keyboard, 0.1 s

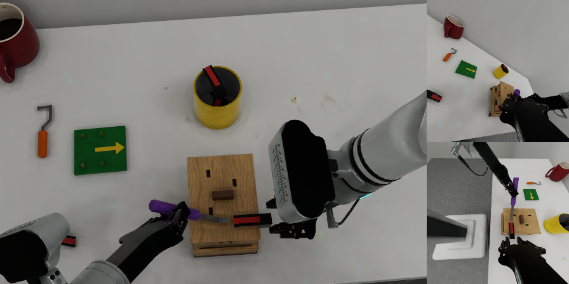R 87 686 185, -37 93 -3, -7 0 100, 28. L -48 637 174, 46 56 69, 75 -66 4, 14. Camera 795, 0 92 39, 100 0 0

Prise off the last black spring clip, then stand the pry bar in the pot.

R> a2 f4 L> f1 s1 x14
